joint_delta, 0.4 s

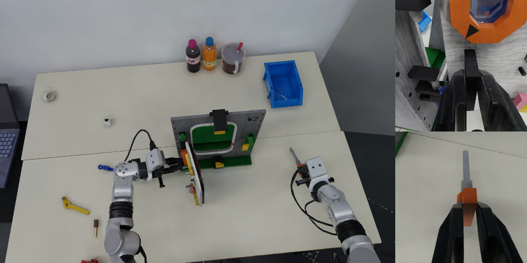R joints -51 -87 66 14 86 14 10, 363 -327 91, 75 9 -66, 20 -97 9, 11. L joints -69 38 -36 57 -42 0 -76, 393 63 169, 19 -95 -26, -98 -19 -1, 10. Camera 79 22 1017, 44 -2 -90, -8 -100 -2

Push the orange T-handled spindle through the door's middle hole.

R562471508421382299529489 L500500500500500500500490
